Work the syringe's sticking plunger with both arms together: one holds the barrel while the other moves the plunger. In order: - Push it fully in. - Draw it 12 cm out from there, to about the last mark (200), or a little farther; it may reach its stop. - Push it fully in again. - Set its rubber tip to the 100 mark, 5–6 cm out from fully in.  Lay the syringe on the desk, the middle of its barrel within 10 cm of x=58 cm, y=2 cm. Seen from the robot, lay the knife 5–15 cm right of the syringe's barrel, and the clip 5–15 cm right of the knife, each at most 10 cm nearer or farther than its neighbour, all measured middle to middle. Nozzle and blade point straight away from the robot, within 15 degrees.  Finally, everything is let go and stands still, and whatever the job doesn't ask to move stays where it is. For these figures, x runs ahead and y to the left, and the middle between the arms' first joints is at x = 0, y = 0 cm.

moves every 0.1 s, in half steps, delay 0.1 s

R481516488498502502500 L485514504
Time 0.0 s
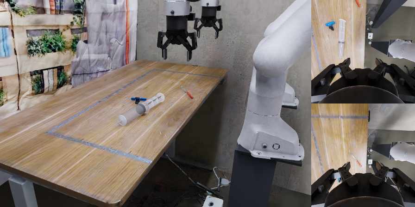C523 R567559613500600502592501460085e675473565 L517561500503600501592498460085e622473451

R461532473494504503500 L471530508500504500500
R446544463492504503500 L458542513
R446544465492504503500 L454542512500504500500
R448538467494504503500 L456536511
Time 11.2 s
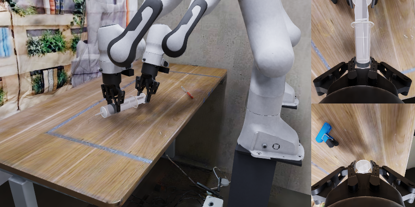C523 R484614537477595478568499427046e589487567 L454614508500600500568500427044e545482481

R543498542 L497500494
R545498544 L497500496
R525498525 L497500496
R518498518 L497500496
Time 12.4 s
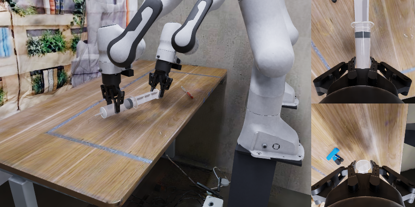C523 R499614550477595477568499427046e597480574 L454614508500600500568500427044e544482481

R509498511
R503498506
hold
hold
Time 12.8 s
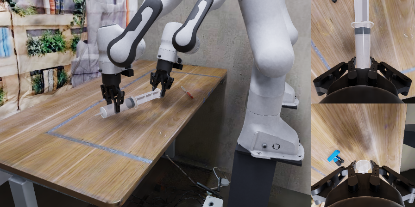C523 R500614552477595477568499427046e598480574 L454614508500600500568500427044e544482481

hold
R482498486
R464498467
R444500448
R438500446 L505502505
R445500455 L503500506
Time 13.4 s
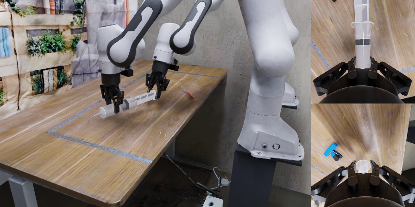C523 R493614545476594477568499427046e594482572 L453614507499600500568500427044e544482481

R447498455 L501500504
R446498451
R446498451
R453498458
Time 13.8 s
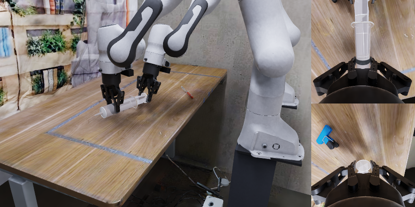C523 R483614536476594477568499427046e589488567 L454614508499600500568500427044e544482481

R462498467
R469498474
R473498476
R483498488
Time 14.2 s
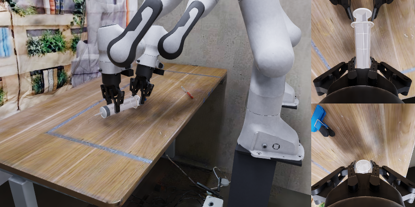C523 R477614530476594477568499427046e585492564 L453614508499600500568500427044e544482481

R489498493
R493498495 L505500505
R493498495 L505500505
R511498511 L505500505
R525498525 L505500505
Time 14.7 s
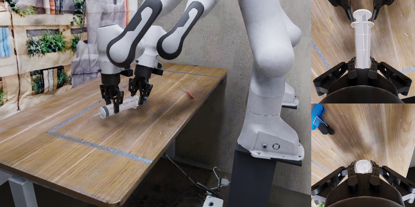C523 R476614529477595477568499427046e585492564 L453614507499600500568500427044e544482481

R525498525 L504500502
R523496523 L497498494
R518498516 L497498492
R523500523
